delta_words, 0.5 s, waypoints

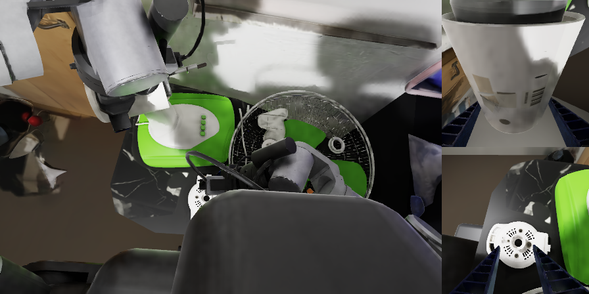R -25 820 66, -67 73 -14, -11 9 99, 51. L -215 512 231, -35 92 17, 31 29 -91, 101. Camera 930, 0 97 24, 100 0 0

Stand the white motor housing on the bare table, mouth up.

R right 0 open 1 L left 122 down 8 near 48 tipaway 6 ccw 3 tipright 2 close 41
